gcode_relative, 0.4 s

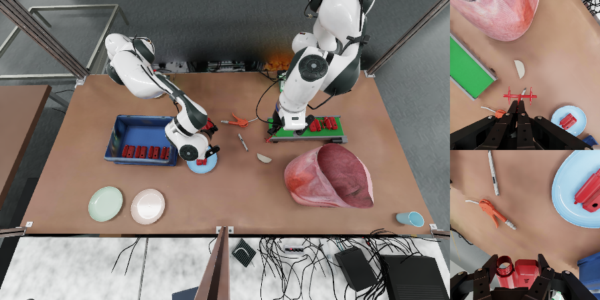R 455 -75 221, -61 10 -79, 39 -82 -41, 66. L 544 232 395, 1 0 -100, 74 -67 1, 4. Camera 869 24 1056, -34 -1 -94, 0 100 -2

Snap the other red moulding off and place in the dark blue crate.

T1 G91 G1 X2.6 Y0.0 Z-5.0 A2.0 B0.2 C3.9 S25.8
T2 G91 G1 X48.6 Y99.5 Z14.2 A0.2 B0.1 C-12.0 S0.0
